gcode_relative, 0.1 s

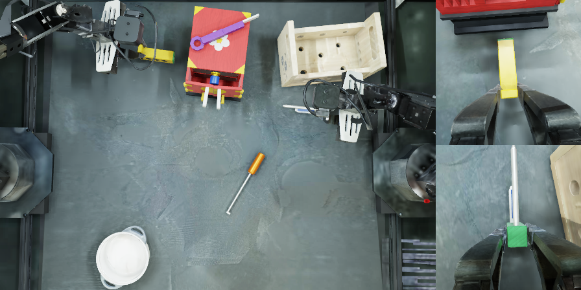R 143 -254 42, 6 43 -90, 99 -11 1, 19. L 275 164 68, -7 -61 -79, -99 12 0, 17. Camera 3 4 952, 7 -2 -100, 0 -100 2

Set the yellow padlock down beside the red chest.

T1 G91 G1 X0.0 Y0.0 Z0.0 A0.1 B0.0 C-0.1 S0.0
T2 G91 G1 X0.7 Y-0.6 Z-2.7 A0.0 B0.0 C0.0 S0.0
